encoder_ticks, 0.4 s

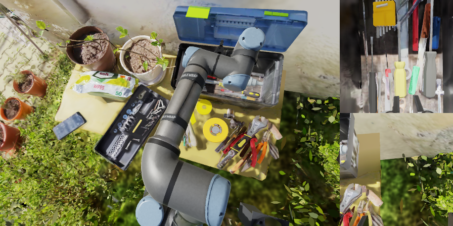R joints -71 -54 -111 -77 82 16, 379 -315 424, 49 1 -87, 1 -100 0, 88. L joints -97 -116 -79 -75 94 -97, 647 66 177, 0 7 -100, 100 0 0, 18. Camera 255 134 1118, 17 16 -97, 25 -96 -11
1237,1435,780,1173,2976,2226,88,946,723,1150,1196,3116,942,18

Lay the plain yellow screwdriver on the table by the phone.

1237,1435,780,1173,2976,2226,88,973,707,1051,1315,3150,968,18
